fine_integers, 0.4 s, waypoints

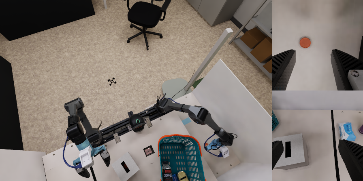R 210 -274 491, 78 4 -62, 4 -100 -1, 93. L 417 494 112, 6 -7 -100, -5 -100 7, 59. Camera 247 -72 1352, -38 18 -91, 43 90 0
20963,-27385,49078,-28071,-507,-13526,9340,41662,49432,11248,30703,-718,1025,5861

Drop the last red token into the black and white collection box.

20963,-27385,49078,-28079,-506,-13540,9340,40898,51533,3669,31263,27,-391,5954
